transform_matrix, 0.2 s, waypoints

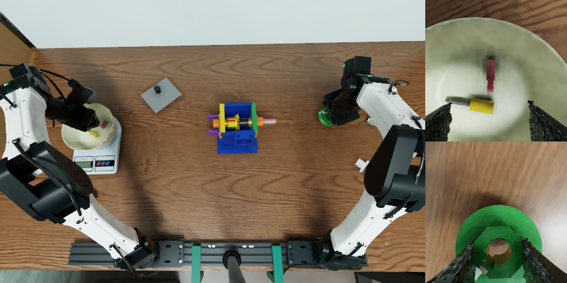R 430 -333 55, 20 -12 -97, -92 -35 -14, 34. L 390 448 127, 23 -11 -97, -41 -91 1, 49. Camera 68 33 799, 34 4 -94, 0 -100 -4
right matrix: 0.327 -0.924 0.196 0.430 -0.927 -0.354 -0.121 -0.333 0.181 -0.143 -0.973 0.055; gripper: 0.034
left matrix: 0.883 -0.410 0.228 0.390 -0.394 -0.912 -0.114 0.448 0.254 0.011 -0.967 0.127; gripper: 0.049

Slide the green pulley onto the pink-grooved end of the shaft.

right matrix: 0.475 -0.815 0.331 0.415 -0.828 -0.287 0.481 -0.260 -0.297 -0.503 -0.812 0.087; gripper: 0.000
left matrix: 0.885 -0.407 0.227 0.390 -0.391 -0.913 -0.115 0.448 0.254 0.013 -0.967 0.127; gripper: 0.050
